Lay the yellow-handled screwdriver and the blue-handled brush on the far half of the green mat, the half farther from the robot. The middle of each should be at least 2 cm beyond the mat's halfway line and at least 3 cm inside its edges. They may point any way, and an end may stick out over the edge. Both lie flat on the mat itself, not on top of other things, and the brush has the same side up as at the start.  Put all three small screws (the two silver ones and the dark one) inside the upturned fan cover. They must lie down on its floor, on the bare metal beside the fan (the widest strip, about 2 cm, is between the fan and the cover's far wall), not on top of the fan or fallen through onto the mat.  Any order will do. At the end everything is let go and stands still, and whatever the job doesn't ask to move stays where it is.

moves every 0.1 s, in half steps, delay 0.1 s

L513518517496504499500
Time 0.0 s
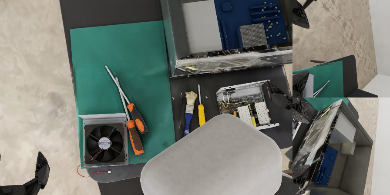C580 R584729311454560566583502556092e618685184 L422729258493559581600503507093e473689138

L526534533494508499500
L540540546490514500500e416512514
L542542547486516499500e400514524
L546540547486520499500
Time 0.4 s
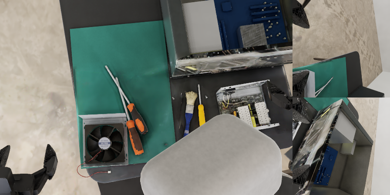C580 R584729311454560566583502556092e618685184 L427736264497563577600503502093e464692140

L544538549485518501500
L546536549485516501489
L547532552488516500489
L548530550488514500482
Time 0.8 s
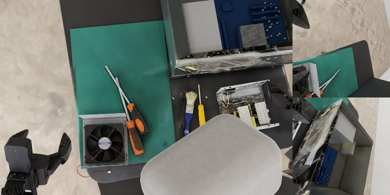C580 R584729311454560566583502556092e618685184 L435744272505572570600503491089e447698151

L548530548487512502487
L554524549489510502484e458540592
L556524549489510502489e471540598
L554520547489508502484
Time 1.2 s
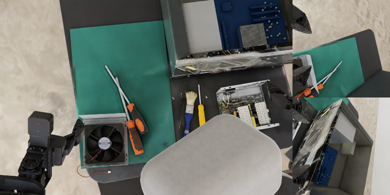C580 R584729311454560566583502556092e618685184 L445751281508578562599502484070e439707168

L558518546489504502489
L567514545490502500484
L556518539487498504489e461500596
L560520538487496502484e488510595
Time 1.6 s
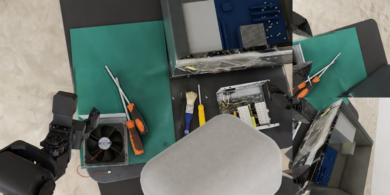C580 R584729311454560566583502556092e618685184 L456754288509582556598502481053e436712185

L569520535487494502488e517522591
L574522530490492500484
L574520526490492498489
L575522520491490496484e524510543
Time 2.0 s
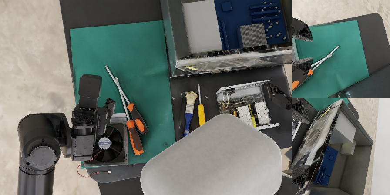C580 R584729311454560566583502556092e618685184 L468758294504586550599503487036e439716200

L574522518492486499489e518506536
L570526507492484500487
L574528506492484499492
L574530506494480497495e546514517
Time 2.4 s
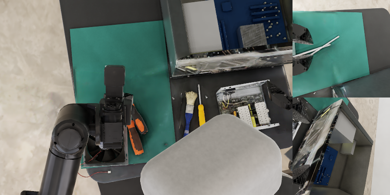C580 R584729311454560566583502556092e618685184 L481762298499589546600502498020e446718207

L575530502494478497500e542512512
L571530499494476499500
L573530500494474497500
L574534496494474497500
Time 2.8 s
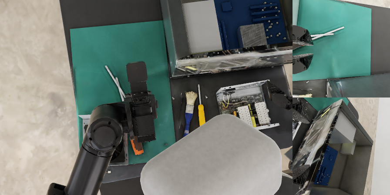C580 R584729311454560566583502556092e618685184 L494768299492590542599502516017e457721209

L572536495494472497500e598510488
L574536494495468493500e576504496
L568536495495470495500
L548524493496484497500
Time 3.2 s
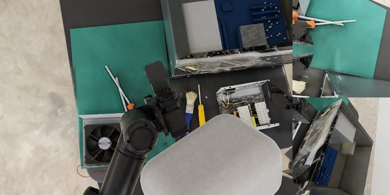C580 R584729311454560566583502556092e618685184 L507775299484591537593501538017e473723208

L540520493496486497500
L535522497498480500500e503498515
L539522497498482500500
L527514499498490500500
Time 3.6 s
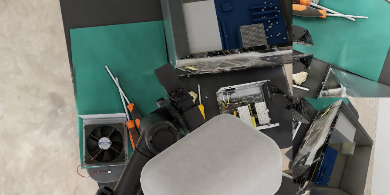C580 R584729311454560566583502556092e618685184 L515780298481592534587499550017e478723209

L520510500498494502500
L518510501
L516512499
L512510502498498502500
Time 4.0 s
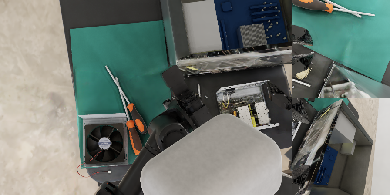C580 R584729311454560566583502556092e618685184 L519782298480592533585499553017e478723212

L510508502
L510506502498498502500
L510506500
L510506502500496502500
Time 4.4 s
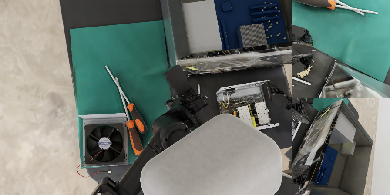C580 R584729311454560566583502556092e618685184 L521784298480593532584499554017e478722214

L508504501
L504502501
hold
hold
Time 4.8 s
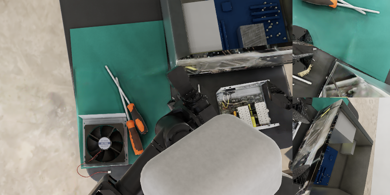C580 R584729311454560566583502556092e618685184 L522785298479592532583499556017e477722216

hold
L500504502
L498508502
L497510504
L500506502
L500506502
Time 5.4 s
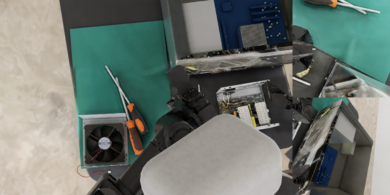C580 R584729311454560566583502556092e618685184 L522786299479593531583500556017e477722217

L497508504e481498515
L497512504e478496518
L493508505
L496508501
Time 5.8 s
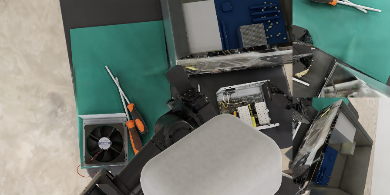C580 R584729311454560566583502556092e618685184 L522788299479593531583500556017e475721219

L496510501
L493512503
L494510501e483496515
L494506501e481496517
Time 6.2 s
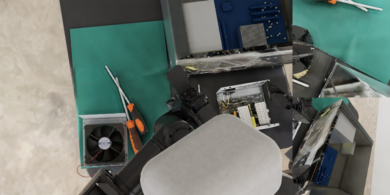C580 R584729311454560566583502556092e618685184 L522790299479593531583500556017e475721219

L493506503
L496508499
L498508500
L500500500
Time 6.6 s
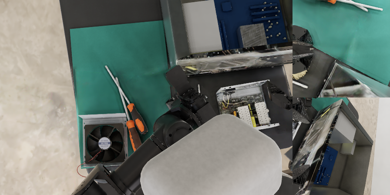C580 R584729311454560566583502556092e618685184 L521790300479593531583500556017e473721221

hold
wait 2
L500500500500500500482
L500500500500500500482
L502500500500500498488
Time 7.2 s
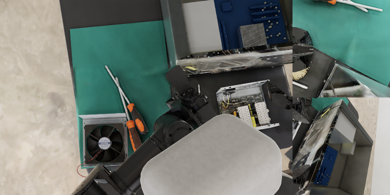C580 R584729311454560566583502556092e618685184 L521790300478592531583500556008e473721221

hold
hold
hold
L501490496
L503480494
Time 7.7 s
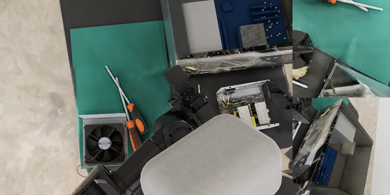C580 R584729311454560566583502556092e618685184 L521790300479593531583500556004e473721220

L508460489
L509448485507504497497
L511468484501498492497
L501490494
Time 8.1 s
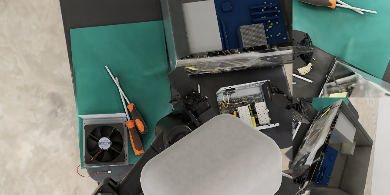C580 R584729311454560566583502556092e618685184 L522783298480592534584498554004e478722213

hold
hold
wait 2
L480494488500504500497
L457488478500508500497
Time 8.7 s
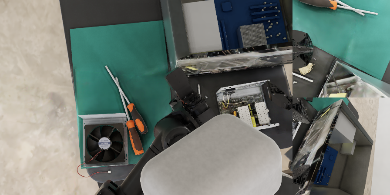C580 R584729311454560566583502556092e618685184 L522782297481592534584497554004e478723211

L439488470498510502497
L437486470498512502497
L439486470500514500497e448502462
L437488470500514500497e433498469
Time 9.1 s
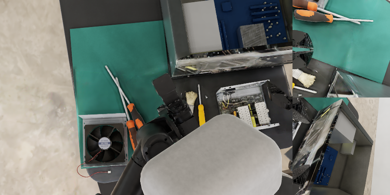C580 R584729311454560566583502556092e618685184 L512779292485592535588497547004e472723203

L437488470500516502497
L437486468500516502497
L437486468500516502497
L437488470500514502497
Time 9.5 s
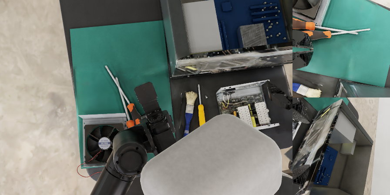C580 R584729311454560566583502556092e618685184 L501776285489593536593497536004e459722197

L436490474499514504497
L435492475499516504497
L432492483502516502497
L427494488502516502497
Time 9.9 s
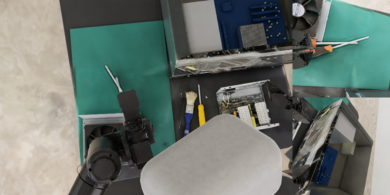C580 R584729311454560566583502556092e618685184 L489774280492593536597498525004e446718193

L426498494499516504497
L424500502499514504497e442468495
L450500507502508502497
L456504508502506502497
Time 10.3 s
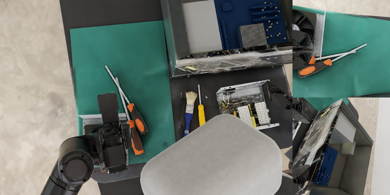C580 R584729311454560566583502556092e618685184 L477773278496593537599499514004e434712191

L460508505500510502497
L450510507499508504497
L468506506
L475508503
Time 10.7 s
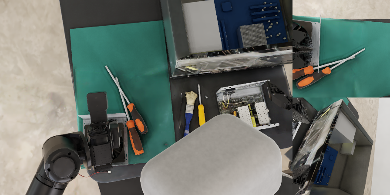C580 R584729311454560566583502556092e618685184 L470775279497593537600499509003e429709191

L479512504500502500497
L477514504
L479510502500502502497
L483508503
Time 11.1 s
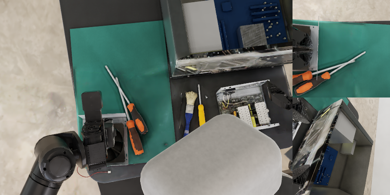C580 R584729311454560566583502556092e618685184 L467777280498593537600499507003e427707190

L483508503
L485508501
L485506501500502502497
L485506501
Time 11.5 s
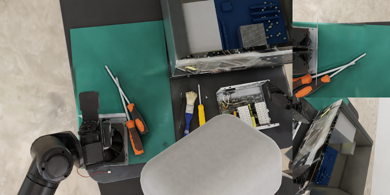C580 R584729311454560566583502556092e618685184 L465778280498593538600499506003e426707190

L489504502
L493502503
L494502501
L496502501
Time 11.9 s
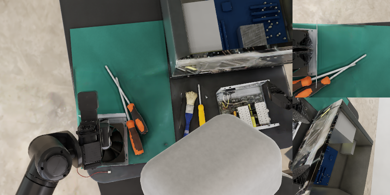C580 R584729311454560566583502556092e618685184 L464779280498593538600500506003e425706190

L496502501
L496502499
hold
hold
hold
